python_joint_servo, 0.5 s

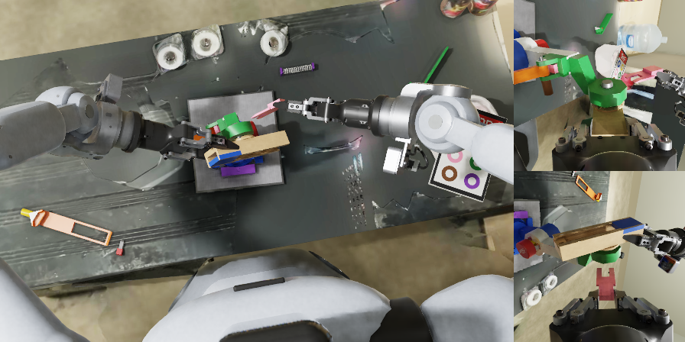R joints -6 15 -62 112 -52 17 8, 407 -96 366, 37 83 -43, -8 49 87, 22. L joints -42 -58 126 -93 -152 35 36, 350 11 336, -24 -83 -50, 10 -53 84, 44. Camera 118 1 1500, 16 -3 -99, -18 -98 0
right.servo_j([-0.103, 0.261, -1.083, 1.954, -0.907, 0.291, 0.144])
right.gripper.move(0.022)
left.servo_j([-0.741, -1.015, 2.206, -1.624, -2.645, 0.619, 0.630])
left.gripper.move(0.044)

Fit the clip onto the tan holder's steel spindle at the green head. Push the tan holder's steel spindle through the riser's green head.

right.gripper.move(0.000)
left.servo_j([-0.751, -1.064, 2.247, -1.579, -2.654, 0.632, 0.689])
left.gripper.move(0.000)
